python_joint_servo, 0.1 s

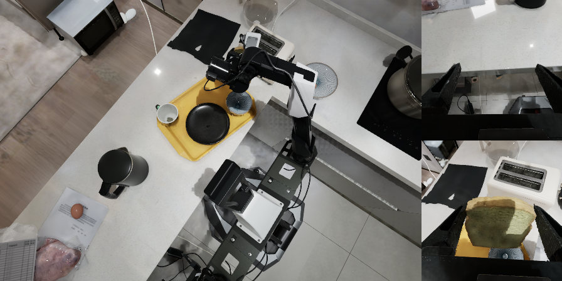R joints 19 95 -122 83 -67 81, 374 -401 281, 33 -80 -50, -94 -35 -5, 84. L joints 3 1 -2 1 -2 3, 143 332 112, 91 0 -42, -2 -100 -3, 101. Camera 207 29 911, 13 -18 -98, -80 -59 0
right.servo_j([0.323, 1.659, -2.133, 1.452, -1.161, 1.410])
right.gripper.move(0.084)
left.servo_j([0.044, 0.011, -0.035, 0.024, -0.032, 0.046])
left.gripper.move(0.101)

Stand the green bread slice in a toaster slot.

right.servo_j([0.327, 1.651, -2.128, 1.448, -1.207, 1.377])
right.gripper.move(0.044)
